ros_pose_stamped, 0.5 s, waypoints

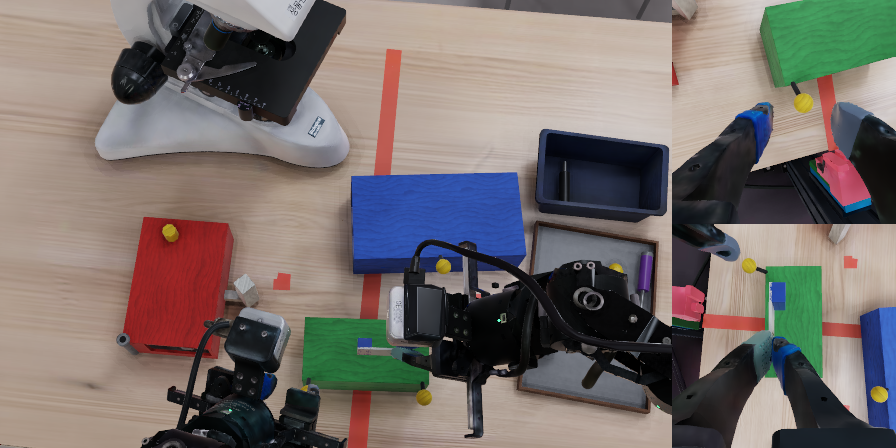R 196 -35 153, -4 62 -78, 100 6 0, 2. L 157 67 109, 48 -29 -83, -21 -95 22, 36. Camera 37 13 890, 35 3 -94, 9 -100 0
right_pose: {position: {x: 0.1960, y: -0.0345, z: 0.1529}, orientation: {x: -0.649, y: -0.687, z: -0.225, w: 0.239}}
right_gripper: {position: 0.0016}
left_pose: {position: {x: 0.1571, y: 0.0665, z: 0.1093}, orientation: {x: 0.954, y: -0.071, z: 0.260, w: 0.135}}
left_gripper: {position: 0.0363}

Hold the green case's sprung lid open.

right_pose: {position: {x: 0.1962, y: -0.0344, z: 0.1533}, orientation: {x: -0.649, y: -0.687, z: -0.227, w: 0.235}}
right_gripper: {position: 0.0000}
left_pose: {position: {x: 0.1465, y: 0.0621, z: 0.1041}, orientation: {x: 0.959, y: -0.058, z: 0.244, w: 0.131}}
left_gripper: {position: 0.0364}
